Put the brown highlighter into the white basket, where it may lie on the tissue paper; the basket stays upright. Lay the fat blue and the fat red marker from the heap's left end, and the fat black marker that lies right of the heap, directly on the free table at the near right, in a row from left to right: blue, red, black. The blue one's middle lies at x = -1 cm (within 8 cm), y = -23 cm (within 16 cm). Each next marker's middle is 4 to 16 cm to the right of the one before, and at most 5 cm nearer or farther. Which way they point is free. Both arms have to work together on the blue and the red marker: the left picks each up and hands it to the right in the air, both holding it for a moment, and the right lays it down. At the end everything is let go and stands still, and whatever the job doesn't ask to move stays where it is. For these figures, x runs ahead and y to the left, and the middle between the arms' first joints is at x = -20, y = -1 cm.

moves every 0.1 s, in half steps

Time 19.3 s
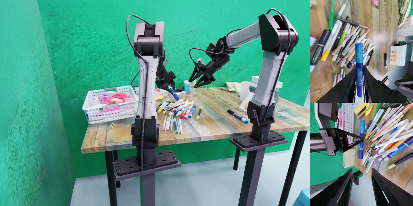C521 R543564480425566498564573524042 L525578494550582529583446510016

R478524474481502506500 L550452451486464456490
R491518481484502503500 L532462464488478468490
R493516482488498505500 L519470473490488479490
R493516482491496505500 L511476482497496487490
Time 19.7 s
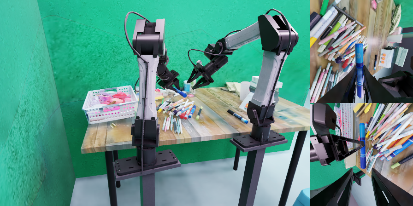C521 R542565479424565497564575519042 L529576491556577532574437524016

R493516482493496504500 L508476482501500492490
R494512487493496504500 L508478482502502493490
R496506493 L507476483502502493490
R499504496 L506478489503502495490
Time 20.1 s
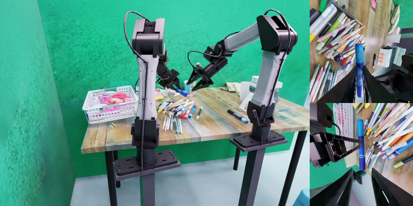C521 R541567478423564493562576517042 L530574489557575532572435525016

L505486493
L503496495
hold
hold
